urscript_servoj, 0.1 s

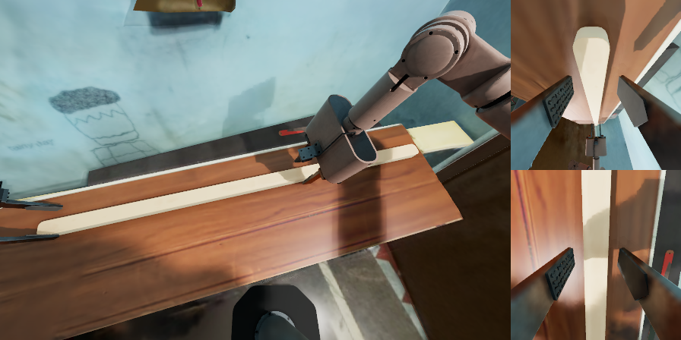R joints -32 98 39 -54 46 88 -58, 474 -9 69, 5 24 -97, 97 23 11, 55. L joints -153 -80 1 -80 48 122 -16, 343 560 75, 22 -51 -83, 97 22 12, 56. Camera 214 134 524, 50 -3 -87, -2 -100 2
servoj([-0.5566, 1.7084, 0.6856, -0.9512, 0.7997, 1.5369, -1.0087]) # right
rq_move(83) # right
servoj([-2.6790, -1.3918, 0.0258, -1.4047, 0.8401, 2.1285, -0.2790]) # left
rq_move(82) # left

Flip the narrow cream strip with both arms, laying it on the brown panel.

servoj([-0.5690, 1.7109, 0.6817, -0.9337, 0.7924, 1.5157, -1.0172]) # right
rq_move(103) # right
servoj([-2.6587, -1.3874, 0.0215, -1.3764, 0.8192, 2.1176, -0.2958]) # left
rq_move(103) # left
